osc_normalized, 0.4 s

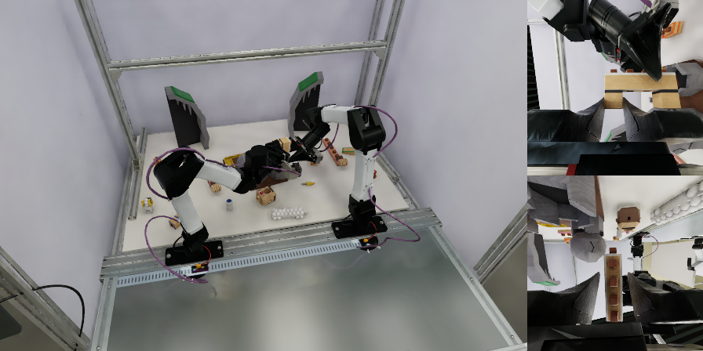R 276 -81 160, -20 73 -66, -97 -25 2, 53. L 261 -42 233, 70 -71 -5, -2 5 -100, 31. Camera -687 178 999, 72 -13 -69, -18 -98 0

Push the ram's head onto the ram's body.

[-0.008, 0.045, -0.034, -0.002, -0.004, -0.001, -0.27, 0.000, 0.000, 0.000, 0.000, 0.000, 0.000, 1.00]
